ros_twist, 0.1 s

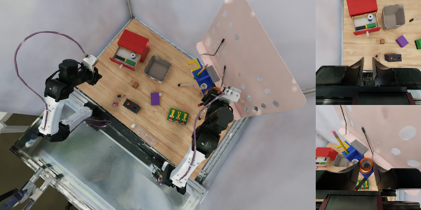R 458 -222 442, 93 25 -28, 25 -97 -2, 41. L 215 329 289, 75 0 -66, 1 -100 0, 25. Camera 170 -107 1087, 13 8 -99, 60 -80 1

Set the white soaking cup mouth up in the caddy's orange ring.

right_twist: {linear: {x: 0.000, y: 0.000, z: 0.000}, angular: {x: 0.00, y: 0.00, z: 0.00}}
right_gripper: {position: 0.000}
left_twist: {linear: {x: 0.000, y: 0.000, z: 0.000}, angular: {x: 0.00, y: 0.00, z: 0.00}}
left_gripper: {position: 0.025}
